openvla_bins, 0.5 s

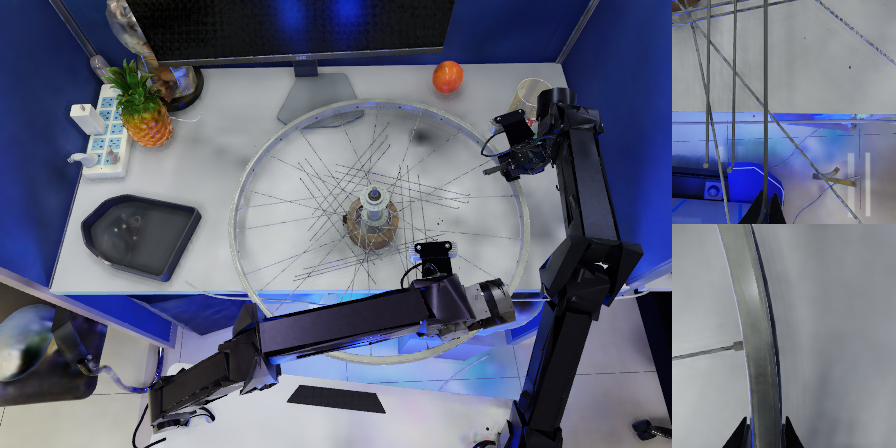R 362 -113 935, -8 15 99, 94 -31 12, 13. L 174 129 789, 12 0 99, 99 -8 -12, 1. Camera 886, -2 -41 -91

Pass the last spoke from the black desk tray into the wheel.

128 128 128 128 128 128 0 128 117 143 129 128 129 0
